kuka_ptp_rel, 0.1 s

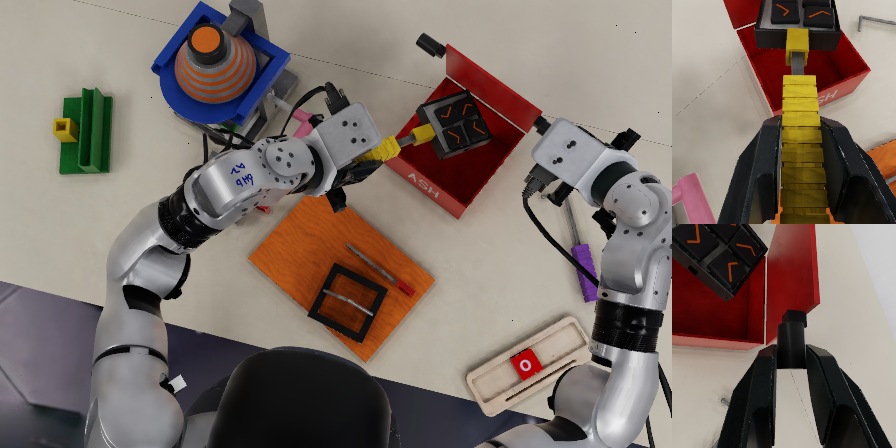R joints -65 -62 23 27 9 13 61, 411 -210 170, 64 46 -62, 77 -39 50, 17. L joints -70 31 -23 -2 -52 76 -1, 355 -11 142, 49 -60 -64, -79 -62 -2, 20. Camera 85 -28 911, 23 5 -97, 21 -98 0

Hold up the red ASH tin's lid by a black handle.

R: GRIP(6.6)
L: PTP_REL {A1 0.13, A2 0.56, A3 -2.16, A4 -2.57, A5 1.59, A6 -0.15, A7 1.28}
L: GRIP(6.0)
